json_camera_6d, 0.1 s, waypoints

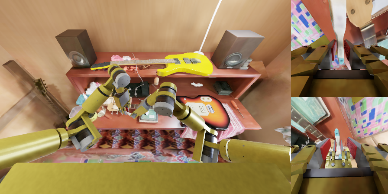R -71 101 649, -45 37 81, -50 65 -57, 43. L -141 108 724, 1 66 75, 50 -65 57, 20. Base. Head 0 49. Camera 752, 0 -66 -75
{"right": {"position": [-0.071, 0.101, 0.649], "rotation": [0.740, 0.664, 0.101, -0.503, 0.648, -0.572], "gripper": 0.043}, "left": {"position": [-0.141, 0.108, 0.724], "rotation": [-0.863, -0.375, 0.338, 0.505, -0.648, 0.571], "gripper": 0.020}, "base": [0.000, 0.000, 0.000], "head": [0.000, 0.851]}

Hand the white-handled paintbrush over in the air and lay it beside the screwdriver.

{"right": {"position": [-0.072, 0.101, 0.649], "rotation": [0.740, 0.665, 0.100, -0.503, 0.646, -0.574], "gripper": 0.045}, "left": {"position": [-0.143, 0.107, 0.725], "rotation": [-0.863, -0.374, 0.340, 0.505, -0.647, 0.571], "gripper": 0.015}, "base": [0.000, 0.000, 0.000], "head": [0.000, 0.846]}
